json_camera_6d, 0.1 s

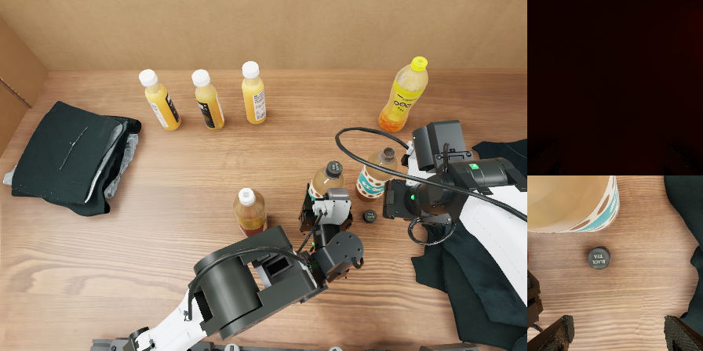R 269 62 640, 3 21 98, 99 14 -6, 59. L 129 31 736, -2 -85 53, 100 1 5, 56. Camera 752, -6 -44 -89
{"right": {"position": [0.269, 0.062, 0.640], "rotation": [0.148, -0.967, 0.208, 0.988, 0.138, -0.064], "gripper": 0.059}, "left": {"position": [0.129, 0.031, 0.736], "rotation": [0.053, -0.526, -0.849, 0.998, 0.014, 0.053], "gripper": 0.056}}

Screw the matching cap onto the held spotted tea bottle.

{"right": {"position": [0.275, 0.051, 0.629], "rotation": [0.003, -0.990, 0.140, 0.999, -0.003, -0.045], "gripper": 0.060}, "left": {"position": [0.112, -0.036, 0.716], "rotation": [-0.032, -0.489, -0.872, 0.998, -0.057, -0.004], "gripper": 0.044}}
